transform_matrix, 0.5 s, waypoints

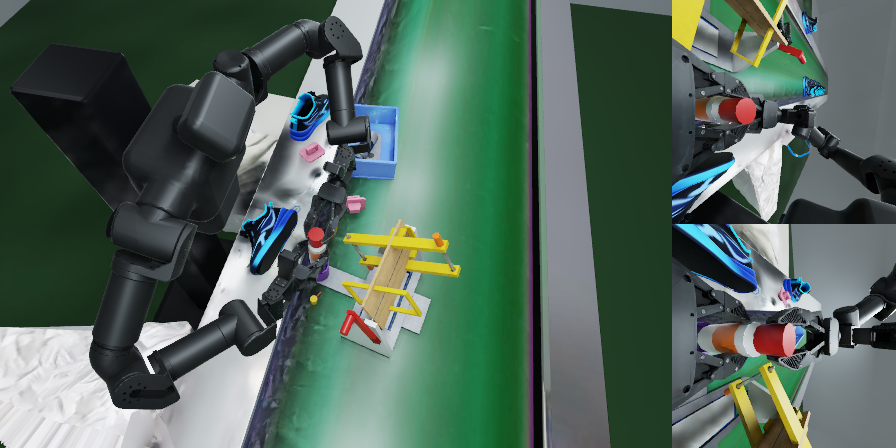R 253 16 137, 20 92 -33, 98 -21 0, 52. L 251 6 213, -16 -92 -35, -99 16 2, 43. Camera 441 -513 1197, -13 50 -86, 97 24 -1
right matrix: 0.074 0.978 0.197 0.253 0.323 -0.210 0.923 0.016 0.943 -0.004 -0.332 0.137; gripper: 0.052
left matrix: -0.039 -0.987 -0.156 0.251 -0.351 0.160 -0.923 0.006 0.936 0.019 -0.353 0.213; gripper: 0.043

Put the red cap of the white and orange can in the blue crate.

right matrix: 0.076 0.977 0.197 0.253 0.326 -0.211 0.921 0.017 0.942 -0.006 -0.335 0.137; gripper: 0.011
left matrix: 0.032 -0.998 -0.050 0.256 -0.371 0.035 -0.928 0.041 0.928 0.048 -0.370 0.249; gripper: 0.000
